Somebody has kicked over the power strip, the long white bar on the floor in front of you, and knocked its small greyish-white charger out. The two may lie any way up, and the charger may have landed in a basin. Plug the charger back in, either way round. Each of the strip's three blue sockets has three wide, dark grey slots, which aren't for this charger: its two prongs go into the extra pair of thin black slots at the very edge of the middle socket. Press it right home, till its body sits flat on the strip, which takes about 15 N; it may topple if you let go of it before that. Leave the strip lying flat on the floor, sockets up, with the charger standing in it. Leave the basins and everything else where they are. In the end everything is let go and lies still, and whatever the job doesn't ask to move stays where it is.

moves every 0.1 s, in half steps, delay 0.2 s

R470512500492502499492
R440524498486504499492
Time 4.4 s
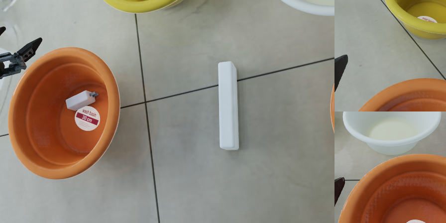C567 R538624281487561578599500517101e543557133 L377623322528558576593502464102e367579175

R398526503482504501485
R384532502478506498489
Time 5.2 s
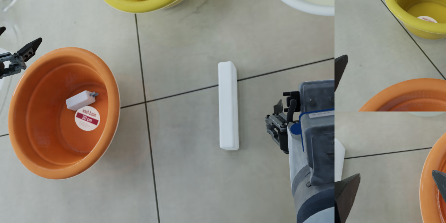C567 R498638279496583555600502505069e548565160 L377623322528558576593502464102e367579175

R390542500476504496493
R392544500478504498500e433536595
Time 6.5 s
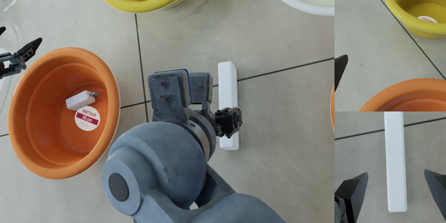C567 R468651280500594535600500499059e533575190 L377623322528558576593502464102e367579175

R503578520e508486551
R508566523
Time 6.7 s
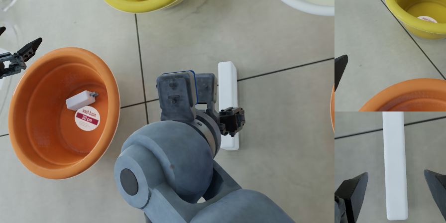C567 R467659281500594534600501499059e533574193 L377623322528558576593502464102e367579175

R509556517
R499542514
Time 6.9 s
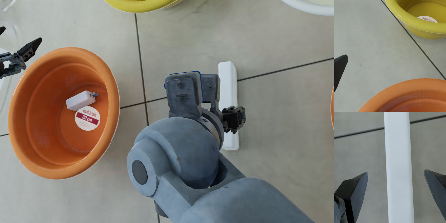C567 R469666284501594534600500499059e533573196 L377623322528558576593502464102e367579175

R501534512e503488536
R499516508e510486533
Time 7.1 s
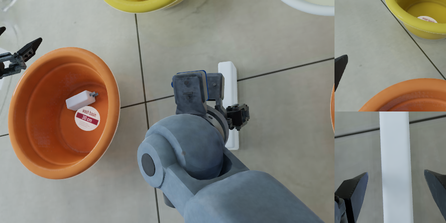C567 R468670285501594534600500499059e532573199 L377623322528558576593502464102e367579175

R504504506
hold
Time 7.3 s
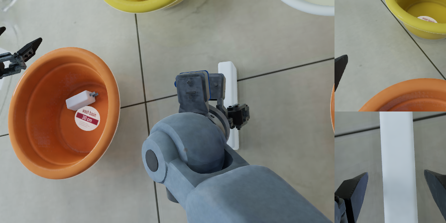C567 R468672286501594534600500499059e532572201 L377623322528558576593502464102e367579175

hold
hold
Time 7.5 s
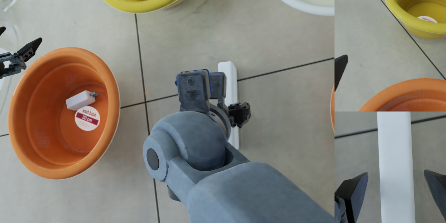C567 R469672286501594534600499499059e533572202 L377623322528558576593502464102e367579175

R498500500500500502460
R498500500500500502460
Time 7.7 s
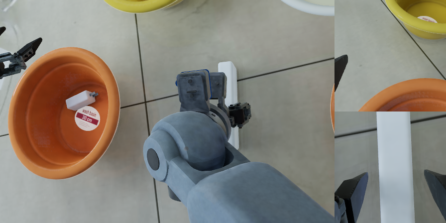C567 R469672286501594534600499499059e533572202 L377623322528558576593502464102e367579175

R502500500500500500460
R500498500500500500471
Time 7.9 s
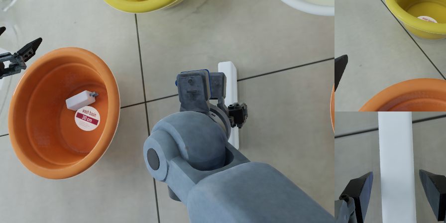C567 R468672286500594534600500499030e533572202 L377623322528558576593502464102e367579175

R500498500500500500472
R500498500500500500471
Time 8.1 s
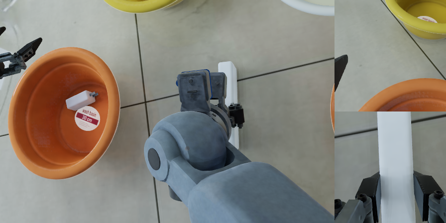C567 R468672286500594534600500499030e533572202 L377623322528558576593502464102e367579175

hold
hold
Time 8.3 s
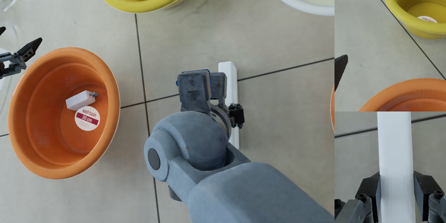C567 R468672286500594534600500499030e533572202 L377623322528558576593502464102e367579175

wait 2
R488478503499500510490
R474458504501500520490
R447464510503500540490
R423484507502500558490e539482493
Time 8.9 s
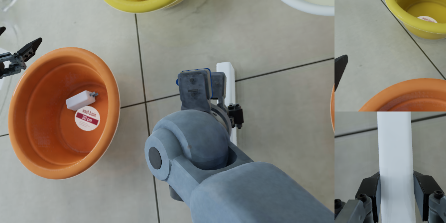C567 R466669286494594534600506499030e535571201 L377623322528558576593502464102e367579175

R426500503500502562490e530484494
R433506509500500558490
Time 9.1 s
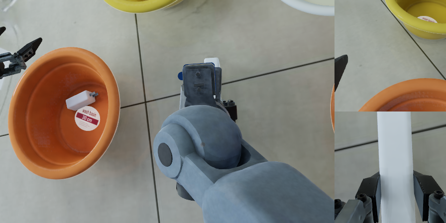C567 R457666286473590534596528500030e539569200 L377623322528558576593502464102e367579175

R435510507500500556490
R439514506498502554490
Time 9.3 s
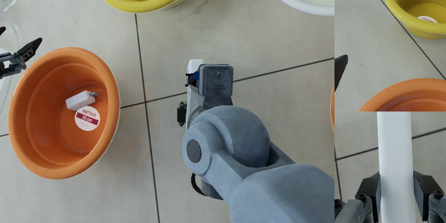C567 R447665288450579534585553501030e541569200 L377623322528558576593502464102e367579175

R454522505497502544490
R464526505498502534490
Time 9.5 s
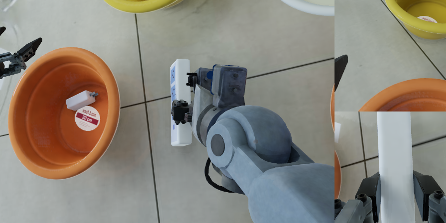C567 R442666288438571534575566501030e539569200 L377623322528558576593502464102e367579175

R486536505499502516490
R498542504
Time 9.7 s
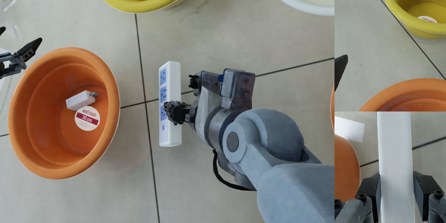C567 R437668288429562534566575500030e536571201 L377623322528558576593502464102e367579175

R502526502500502500514
R500508502500500502513
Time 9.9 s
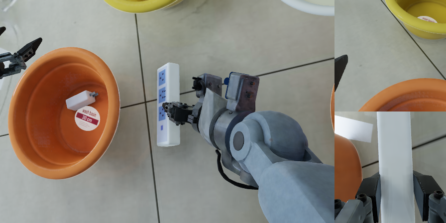C567 R437672288429561534565576500030e533572202 L377623322528558576593502464102e367579175

R500502500500500502512
hold
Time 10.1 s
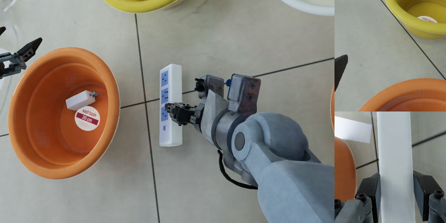C567 R437673289428561534564576499039e532572202 L377623322528558576593502464102e367579175

hold
hold
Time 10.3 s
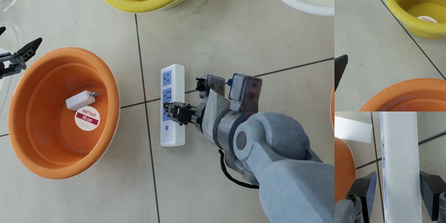C567 R437673289428561534564576499042e532572202 L377623322528558576593502464102e367579175

hold
hold
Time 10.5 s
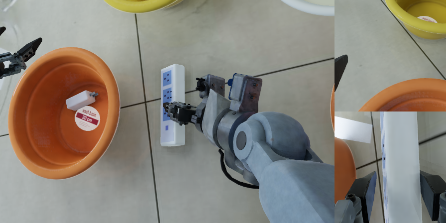C567 R437673289428560534564577499042e532572202 L378623322530558575592502461100e365578175

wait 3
R502498498 L491522481496516504488
R506494496 L483542461491532509488
R513490493 L462570441485544515479
R519488491 L465582429481552517485
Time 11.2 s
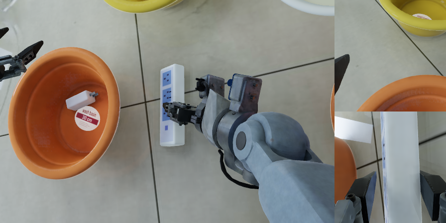C567 R437672288428560534564577500042e532572202 L376626319535561571588504453092e360576175

R523482492 L455588427481554519479
R525478492 L459586429481556519485
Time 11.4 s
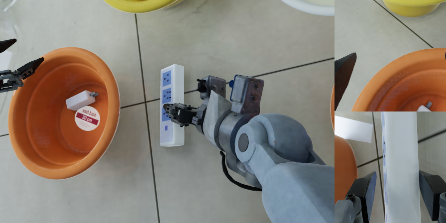C567 R439671287428561534564577500042e534572201 L373634312544567560577505437080e350571178

R548458495 L459584431481554517479
R570438499 L461578435483550517485
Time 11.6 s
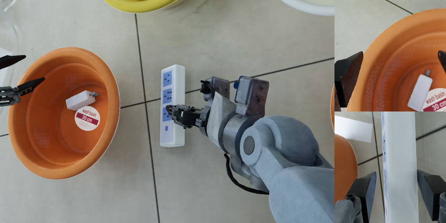C567 R441669286428561534564577499042e538570199 L370642304551573545562505422069e342566183

R577434524 L466566445485540513491
R563438541 L473552458487532511500
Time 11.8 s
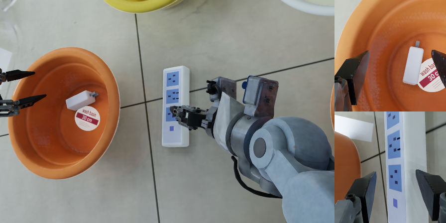C567 R448664286428561534564577499042e543568197 L366649298554578531545504411057e338563189

R547448545 L483528479494518506500
R545458543e532468524 L492508495
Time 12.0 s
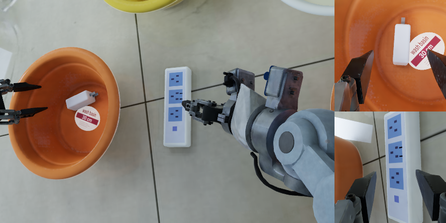C567 R455657289428561534564577499042e549564197 L364655293554582520533501406055e337562194

R524478524e521476520 L496502500
R511492511
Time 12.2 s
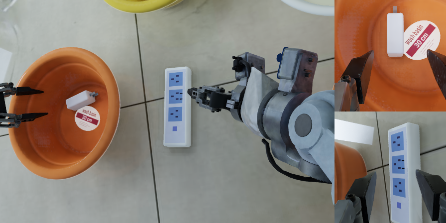C567 R458654292428560534564577499042e551562199 L363656292554582519532501405055e337561195

hold
hold
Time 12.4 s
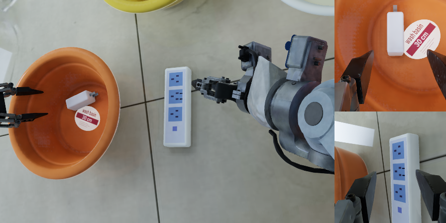C567 R459653294428560534564577499042e552560200 L363656292554582519532501405055e337561195

hold
hold
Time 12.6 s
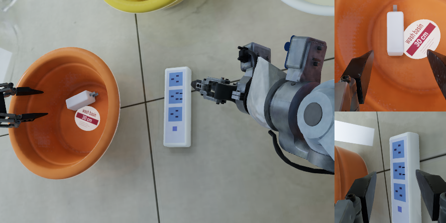C567 R459653294428560534564577499042e552560200 L363656292554582519532501405055e337562196

L514524507500500500495
L527546516500500500495
L545566519
L543570521
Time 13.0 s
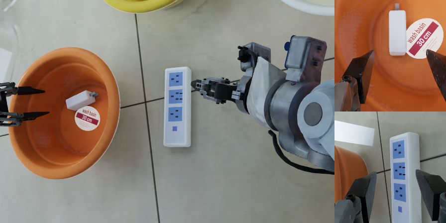C567 R459653294428560534564577499042e552560200 L365660294554582519532501405051e340563198

L537560517
L531550510
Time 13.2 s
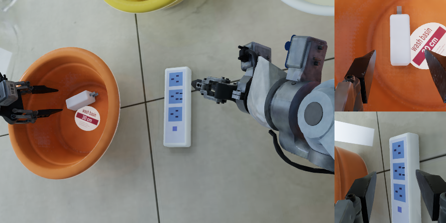C567 R459653294428560534564577499042e552560200 L370667296554582519531501405050e344565202

L524538508
L522532506
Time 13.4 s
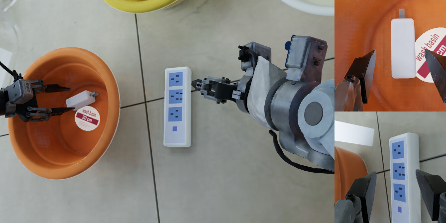C567 R459653294428560534564577499042e552560200 L373672298554582519532501405050e347567206

L512518505
L506508500
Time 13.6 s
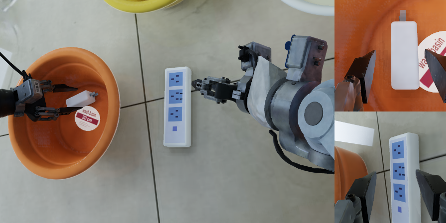C567 R459653294428560534564577499042e552560200 L375675298554582519532501405050e349567208

hold
hold
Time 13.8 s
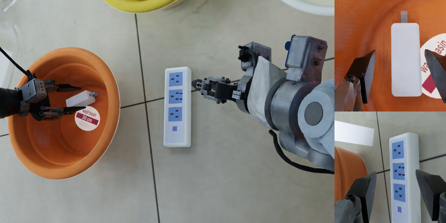C567 R460653294428560534564577499042e552560200 L375676298554582519532501405050e350567208

L502502500500500500460
L502502500500500500460
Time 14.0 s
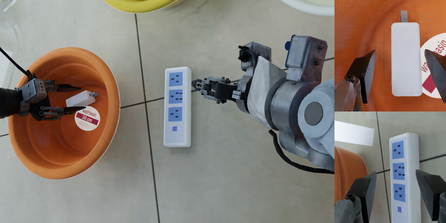C567 R460653294428560534564577499042e552560200 L375676298554582519532501405050e350567208

L502500500500500500461
L502500500500500500474
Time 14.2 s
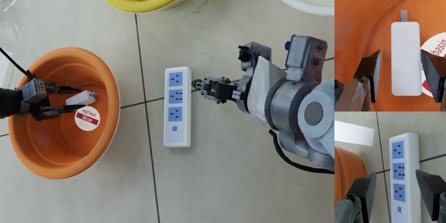C567 R460653294428560534564577499042e552560200 L375676298554582519532501405026e350567208

L502500500500500500474
L502500500500500500474
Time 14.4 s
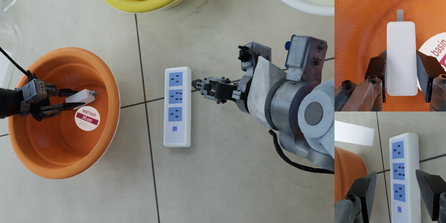C567 R460653294428560534564577499042e552560200 L375676298554582519532501405026e350568208

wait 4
L502468500502502502490
L506438500504504504490
L522404504513516515490
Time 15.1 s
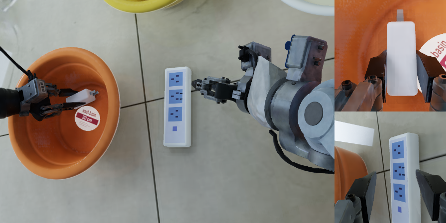C567 R460653294428560534564577499042e552560200 L376675297554582518532500405026e349567206

L542390501520526526490
L564384499526536530490
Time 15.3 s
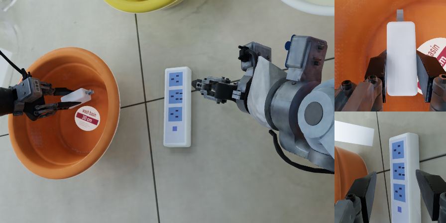C567 R460653294428560534564577499042e552560200 L377664297548586519526507404026e344566200

L570390497528540532490
L573414495530542534490
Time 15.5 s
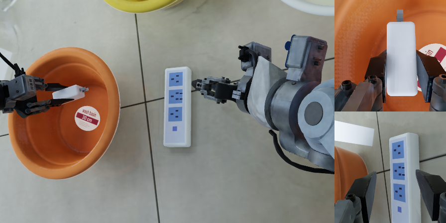C567 R460653294428560534564577499042e552560200 L381656297542588521516515402026e341564196

L575436493530542534490
L575464487527542536490
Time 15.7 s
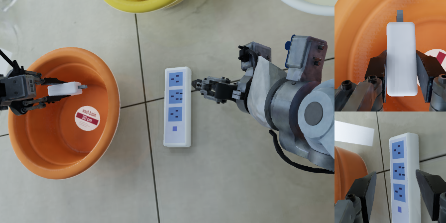C567 R460653294428560534564577499042e552560200 L387647298533591525500526404026e338562194

L571480489527542536490
L573488491528542534490
